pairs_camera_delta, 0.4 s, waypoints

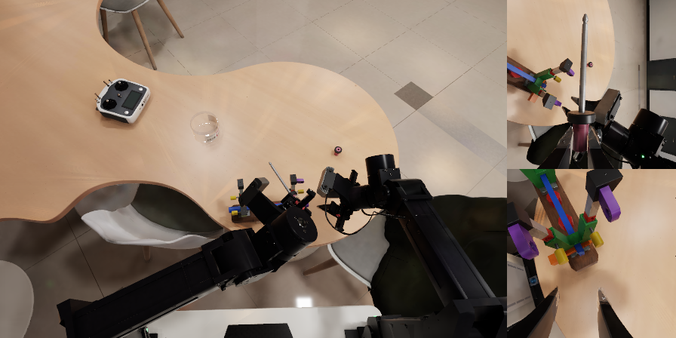R 193 89 781, -60 18 78, 41 -77 49, 34. L 91 75 626, 37 -36 86, 55 -66 -51, 14. Camera 877, -1 -48 -88

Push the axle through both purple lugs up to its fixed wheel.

R: position x=-26 y=+15 z=+2 rotation rx=+7.6 ry=-26.0 rz=-13.5 grip=+1 | L: position x=+41 y=+98 z=-46 rotation rx=+3.4 ry=+12.2 rz=+13.8 grip=-14
